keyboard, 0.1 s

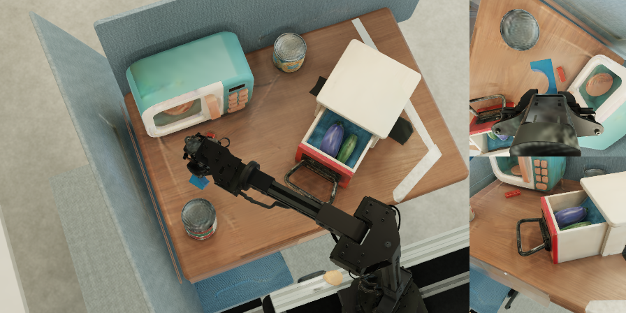R -41 1101 327, 0 98 21, -75 -13 64, 30. Camera 1266, 0 96 29, 100 0 0

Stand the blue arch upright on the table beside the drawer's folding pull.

> d11 r8 s5 i4 l2 x30
